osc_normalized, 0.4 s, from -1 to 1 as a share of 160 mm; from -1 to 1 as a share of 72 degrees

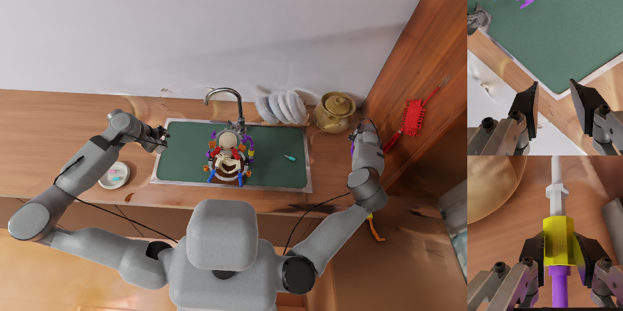R 749 -622 59, 61 -22 -76, -34 -94 0, 27. L 511 291 298, 52 -15 -84, -55 69 -47, 29. Camera -163 -35 1227, 55 3 -84, 6 -100 0

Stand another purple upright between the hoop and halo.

[-0.338, 0.275, 0.209, 0.034, -0.028, 0.001, 0.68, -0.106, -0.482, 0.180, -0.158, -0.078, -0.028, 0.44]
